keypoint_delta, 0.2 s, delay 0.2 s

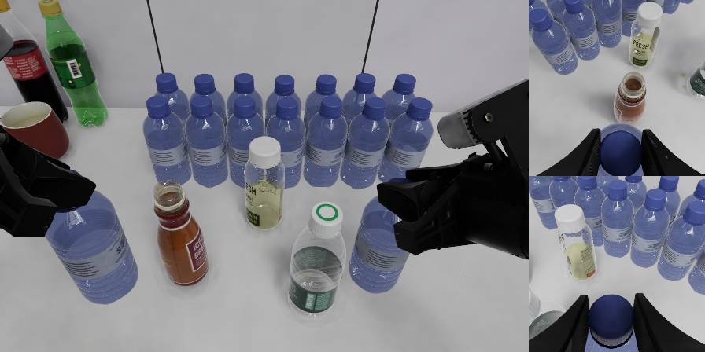R 137 252 244, -41 52 75, 88 1 48, 29. L -163 210 209, 38 76 53, 82 0 -58, 29. Camera 440, 0 70 72, 100 -1 0

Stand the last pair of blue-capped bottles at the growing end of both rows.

R499482502512487515478487497 L478486552463492541487491508
